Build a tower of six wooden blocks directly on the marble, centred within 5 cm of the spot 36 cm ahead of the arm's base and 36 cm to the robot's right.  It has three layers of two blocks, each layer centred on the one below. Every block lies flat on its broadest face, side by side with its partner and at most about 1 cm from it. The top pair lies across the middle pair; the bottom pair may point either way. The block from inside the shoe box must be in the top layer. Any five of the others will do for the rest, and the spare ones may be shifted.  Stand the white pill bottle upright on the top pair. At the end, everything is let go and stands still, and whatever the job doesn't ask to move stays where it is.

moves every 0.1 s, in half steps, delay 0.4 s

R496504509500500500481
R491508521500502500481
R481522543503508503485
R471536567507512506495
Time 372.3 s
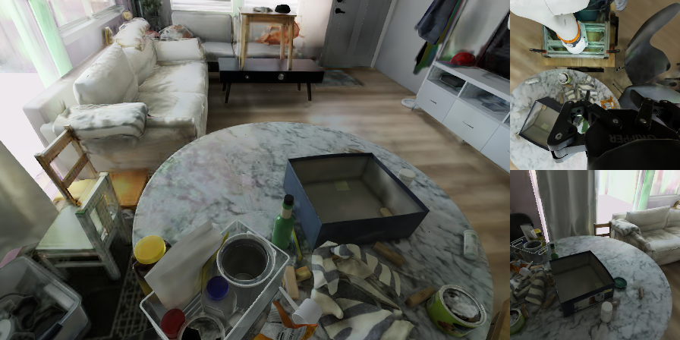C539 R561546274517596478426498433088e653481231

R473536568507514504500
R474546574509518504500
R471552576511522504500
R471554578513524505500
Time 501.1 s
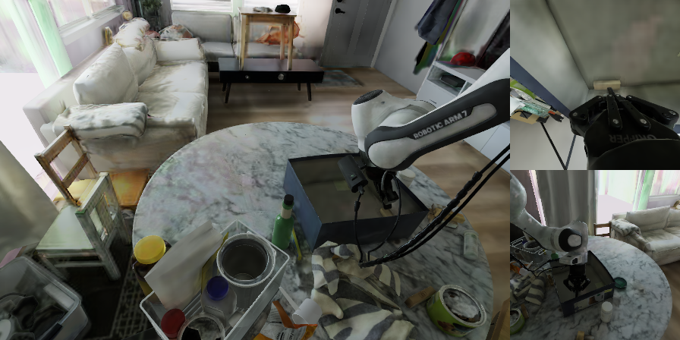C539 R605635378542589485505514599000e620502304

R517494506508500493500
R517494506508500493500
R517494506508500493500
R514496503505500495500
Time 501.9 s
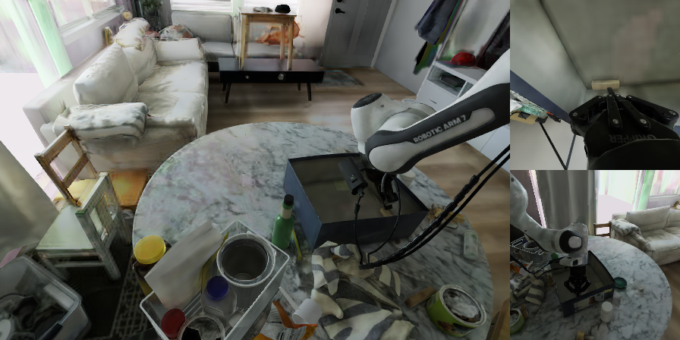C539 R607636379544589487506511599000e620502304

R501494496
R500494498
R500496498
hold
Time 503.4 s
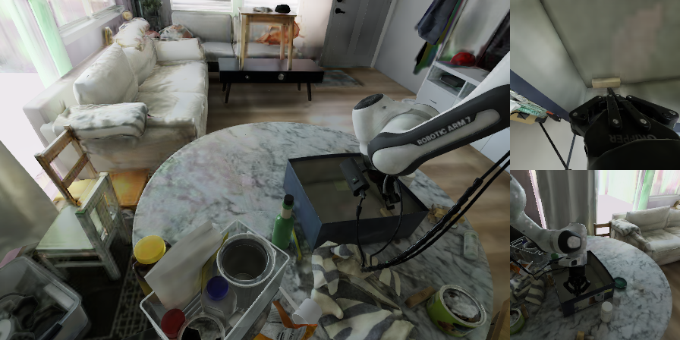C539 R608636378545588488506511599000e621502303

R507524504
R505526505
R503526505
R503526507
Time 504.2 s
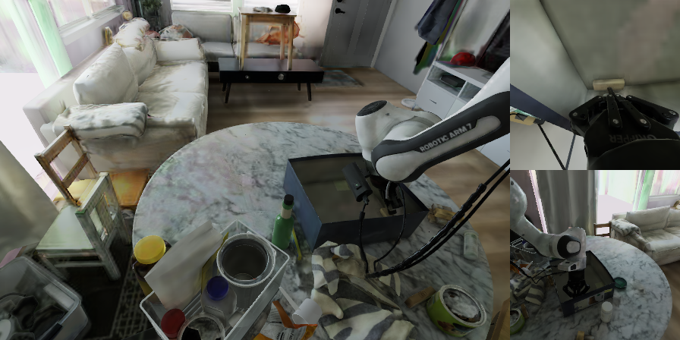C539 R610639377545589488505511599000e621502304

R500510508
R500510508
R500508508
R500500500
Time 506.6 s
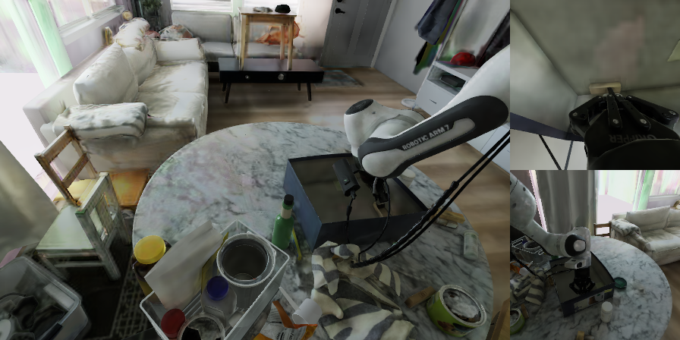C539 R606641385545589490505508600000e618507308

hold
hold
hold
hold
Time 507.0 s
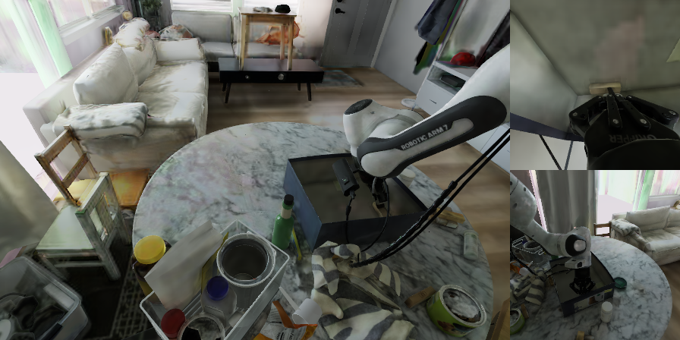C539 R605641385545589490505508600000e618508308

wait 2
R500494498
R500486498501498504500
R503480497503494513540
R504476493508490522540
R508474483508484530540
R516472475508482537540
R517472469507482534540
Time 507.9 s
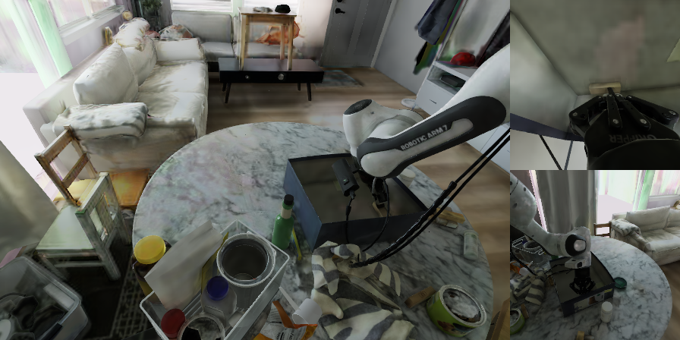C539 R605641386545589491505507600003e619507308

R515472466505482532540
R510474465503486525540
R503476468502488519540
R500478473501492513533
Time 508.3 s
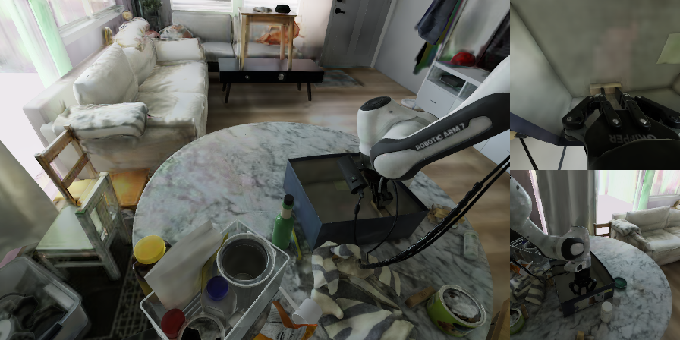C539 R606641387532595499497502600038e622503305

R497478477500494508524
R496480481499496506515
R498480483499496504506
R499480485
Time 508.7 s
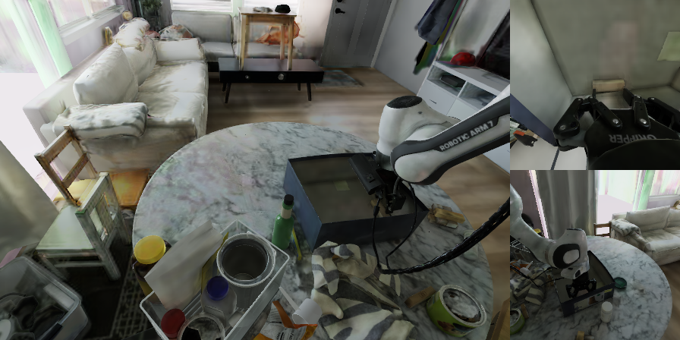C539 R607640385523597502492500600073e626499302

R501482488
R502486490
R501492494
hold
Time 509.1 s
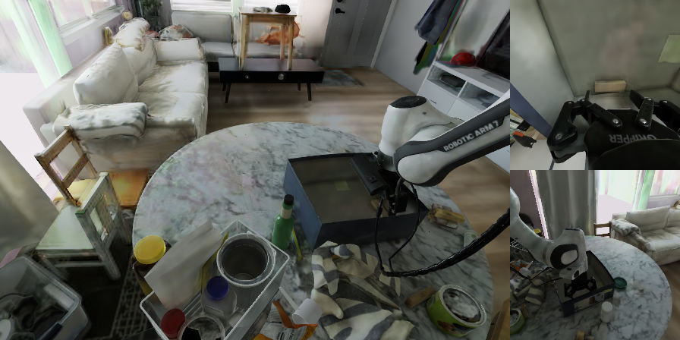C539 R607639384521598502491500600089e627498301

hold
R498504502
R499504504
R499504504
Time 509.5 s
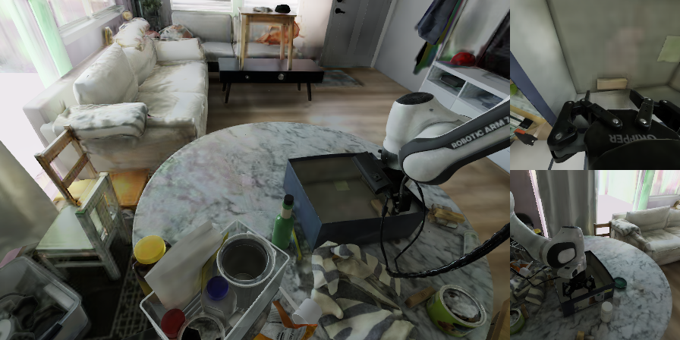C539 R607637383521598502490500600088e628496299

R499504504
R499504504
R499504504
R499504504
R499504504
R499504504
R499504504
R499502504
R499502506
R499500506
R499500504
hold
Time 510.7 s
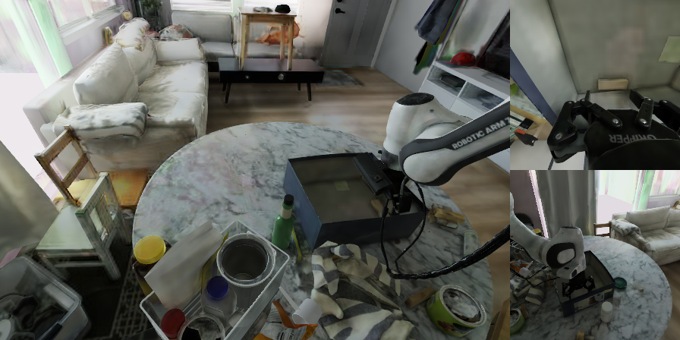C539 R607637382520598502490500599088e628496299

hold
hold
hold
R501510506
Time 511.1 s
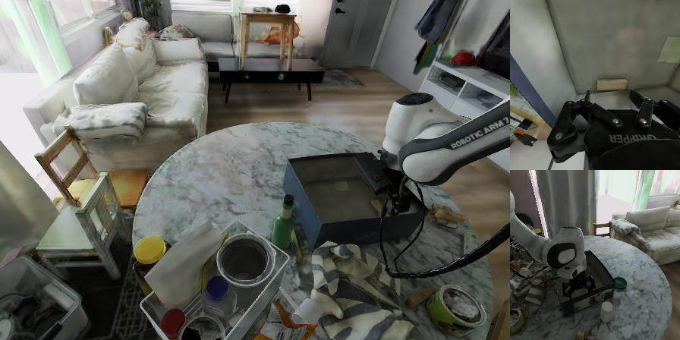C539 R607638383520598502490500600088e628497300

R499520514498498500500
R500528518
R500532520
R501532516
R499530514
R499526512
R500522510502494498500
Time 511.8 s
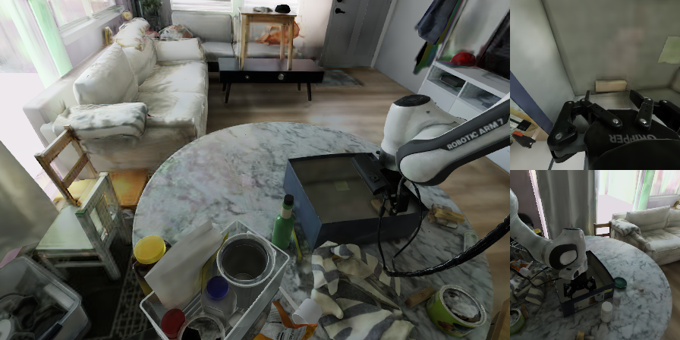C539 R607640384520598501491501600088e628498302

R501518504503494497500
R504518501503494497500
R504512499503494497500
R504508501503494497500
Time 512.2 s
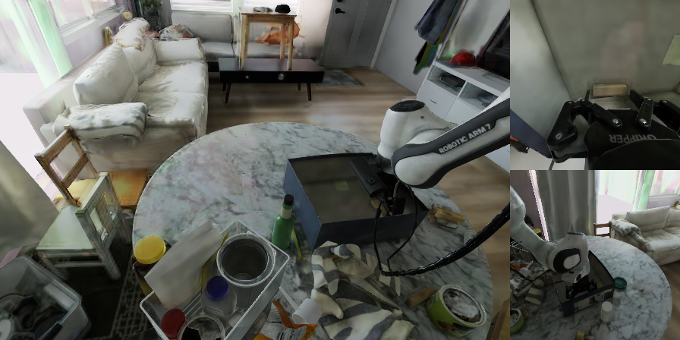C539 R607645386519598500491501600088e628501305

R506504501503496497500
R505500503503496497500
R505500503503496497500
R503498503503496497500
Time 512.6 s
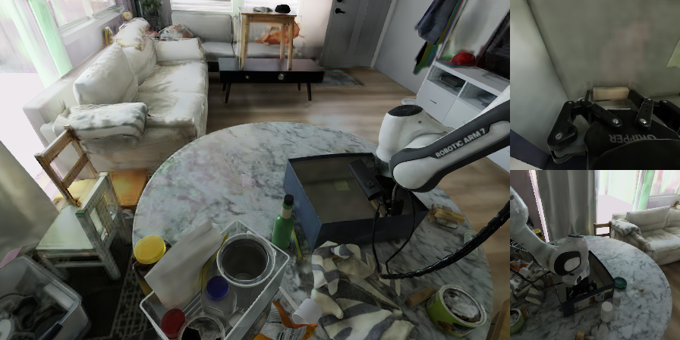C539 R606647385519598500491502600088e627502306

R503500503
hold
hold
hold
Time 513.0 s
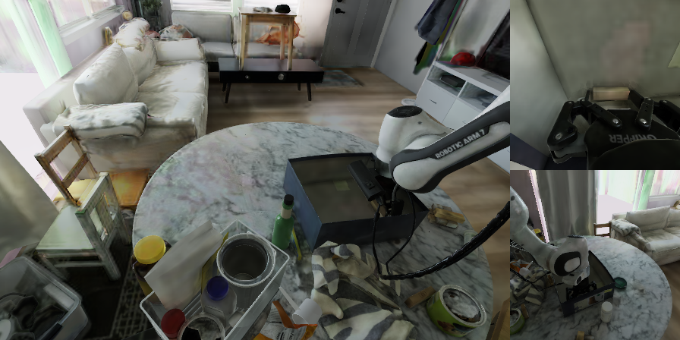C539 R607647386520598501490501599088e627502306

hold
hold
R500500498500500500460
R500500498500500500460
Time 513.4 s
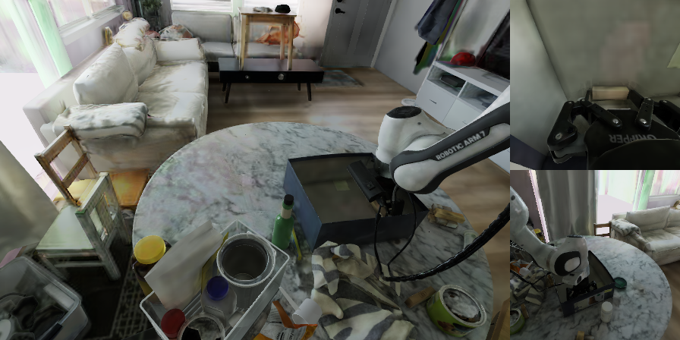C539 R607647386521598502488501599088e627502306

R501500496500500500460
R501500496500500500460
R501500496500500500460
R501500496500500500460
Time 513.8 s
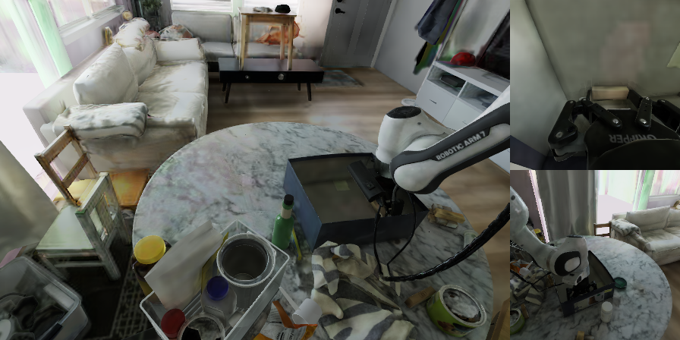C539 R607647386521598502488501599075e627502306

R501500496500500500460
hold
hold
hold
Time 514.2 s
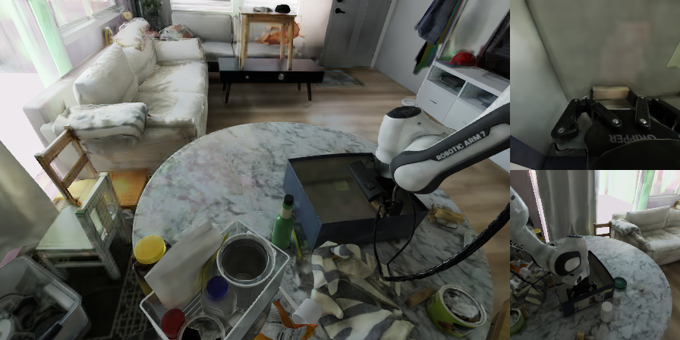C539 R607647386521598502489501599074e627502306

hold
R497494495
R495488495
R491472494
R485458493
R481432494500498500490
R477412493
R477382495498492500490
R475360493496488499490
R486342491494478501490
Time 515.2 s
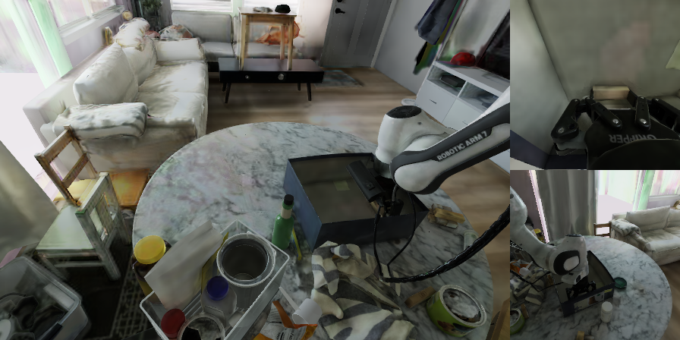C539 R606645386521598503488499599074e626501304

R495332487494470501490
R520340484492460500490
R539354480492452500490
R566396477491448502490
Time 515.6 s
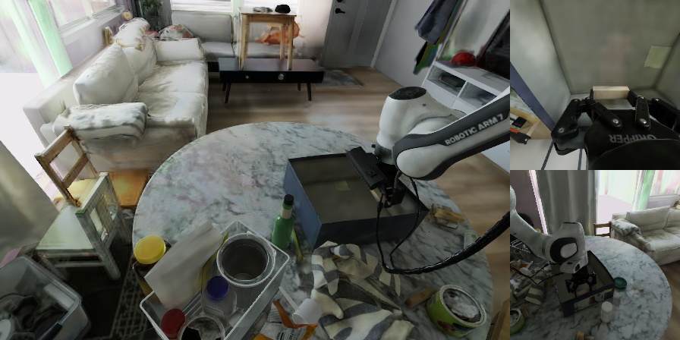C539 R603629388521597507483497599073e627495296

R587434478491446502490
R568466478491460502490
R567496486493464505490
R563516491495464505490
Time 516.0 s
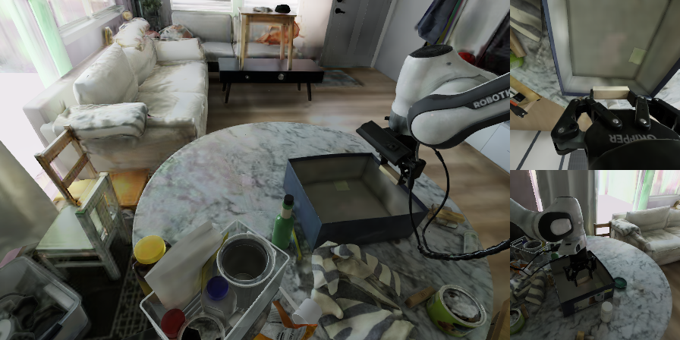C539 R606609389521597511463497593073e629487285

R567526494497462505490
R575536496497462505490
R578540498497464503490
R578544500497464503490
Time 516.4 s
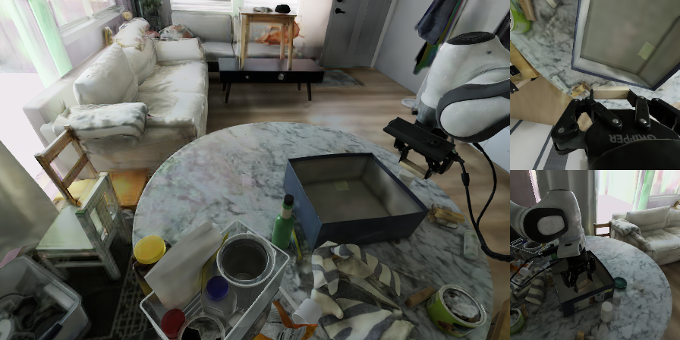C539 R618607386520597512446500584073e633484279

R554530504497472503490
R554536507498472502490
R557540510498470502490
R567548512500464502490
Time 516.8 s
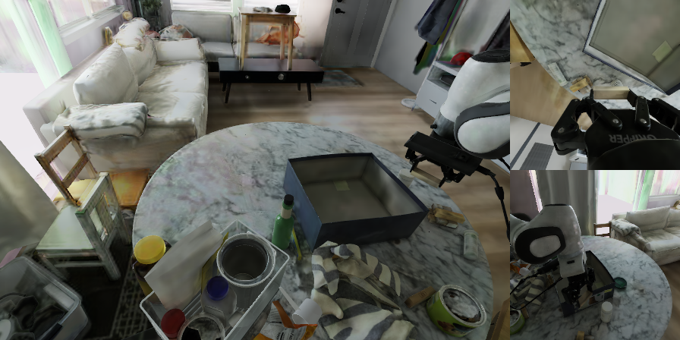C539 R630614385517598515433500575073e635484280

R554538514500472502490
R560540515500468502490
R563542520498464500490
R559540521498464500490
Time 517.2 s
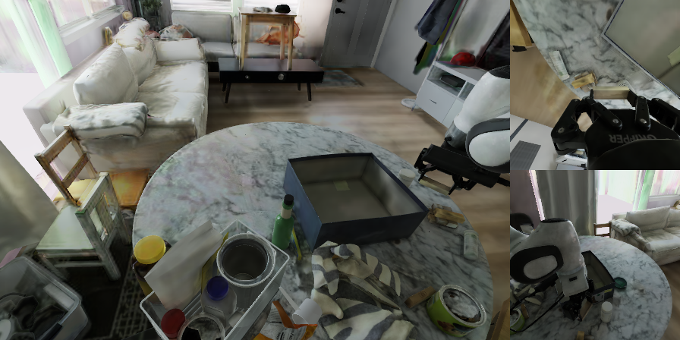C539 R638620384514598516424500565073e638485283

R561542519498462502490
R554542516500462502490
R546538516500464502490
R528526514500474502490
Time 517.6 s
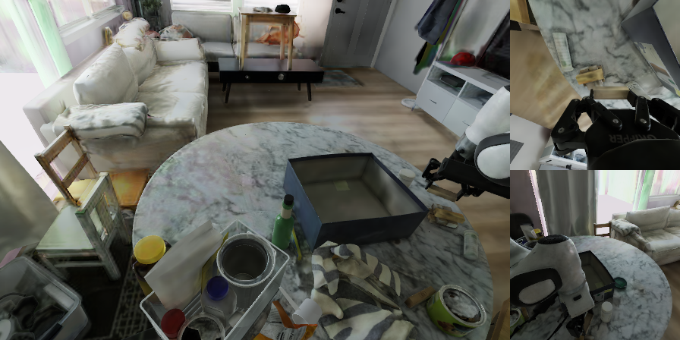C539 R646626385512598518416501553073e641487287

R514522511499482504490
R504520509499486504490
R500520508499488504490
R502516509502490502490
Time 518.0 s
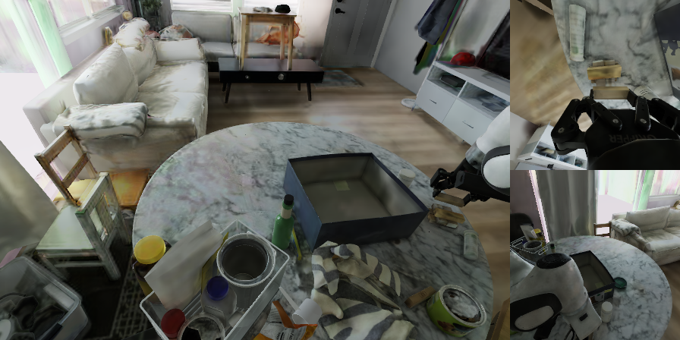C539 R654633385510598519408501540073e645490291

R502514509502494502490
R503512507
R505512505
R505510503
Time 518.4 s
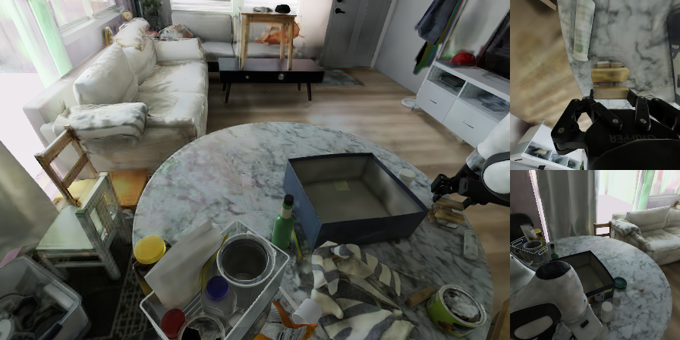C539 R655635384508598519407501536073e646491293

R505508503
R507504506
R506502510
R506498511
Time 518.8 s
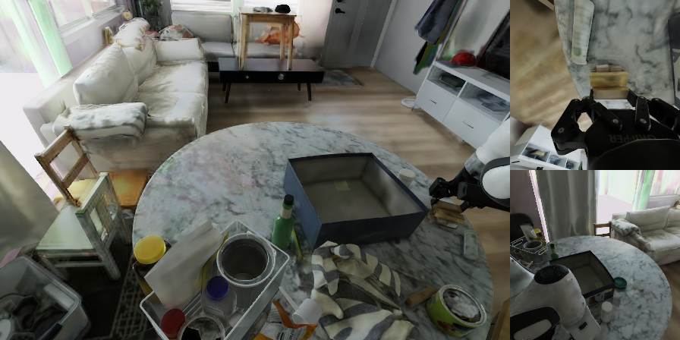C539 R654638383507598520406500535073e646492294

R505498513
R505498513
R507498514
R507498514
